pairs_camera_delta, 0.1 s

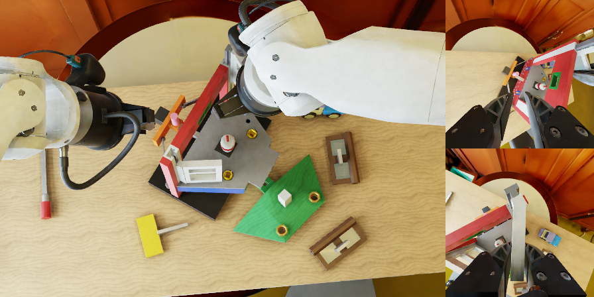R 47 -69 850, -12 8 99, 86 -49 14, 10. L -117 -30 851, 46 3 88, 88 -7 -46, 20. Camera 1064, 0 -29 -96

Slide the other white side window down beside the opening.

R: position x=+0 y=+5 z=+10 rotation rx=-0.2 ry=+0.0 rz=+0.1 grip=-10 | L: position x=+0 y=+0 z=+0 rotation rx=+0.0 ry=+0.0 rz=-0.1 grip=+1
